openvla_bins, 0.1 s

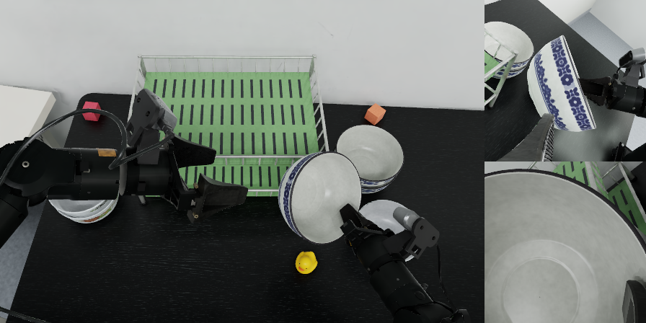R 188 91 695, -27 -60 76, 66 45 60, 6. L -27 16 519, 88 3 47, 41 45 -79, 100. Camera 859, 1 -52 -85

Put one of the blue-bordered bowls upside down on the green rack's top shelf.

124 125 125 132 123 129 0 128 128 128 128 128 128 255
